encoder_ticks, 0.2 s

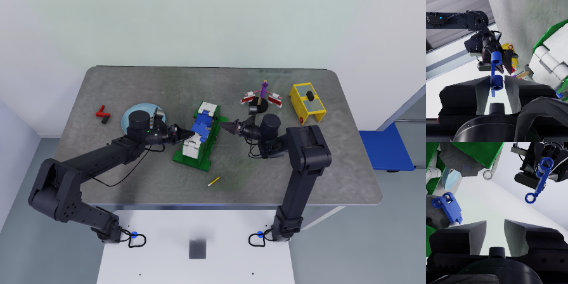R joints 8 110 42 66 -65 53, 372 -89 177, 27 96 4, -53 12 84, 23. L joints -25 83 43 21 50 -51, 302 22 214, 24 -94 -22, 32 29 -90, 18. Camera -166 -34 928, 52 -2 -85, -1 -100 2
2136,3304,2530,2796,1304,2646,23,1769,2988,2541,2285,2614,1466,18

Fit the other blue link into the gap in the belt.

2174,3249,2502,2795,1354,2767,24,1805,3006,2510,2431,2655,1330,4
